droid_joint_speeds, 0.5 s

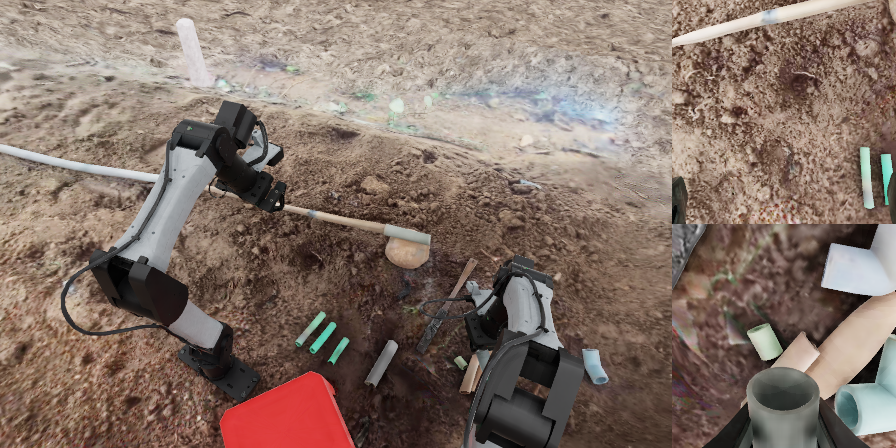R joints 6 105 79 -66 -3 -31, 326 -221 449, -4 5 -100, 60 -80 -6, 27. L joints 13 77 96 -82 5 11, 278 313 670, 45 1 -89, 2 -100 -1, 98. Camera -143 -142 1254, 56 35 -75, 53 -85 0

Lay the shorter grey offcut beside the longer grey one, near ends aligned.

[0.35, -0.19, -0.27, 0.06, 0.01, 0.81, 0.79, 0.00, 0.00, 0.00, 0.00, 0.00, 0.00, 0.00]
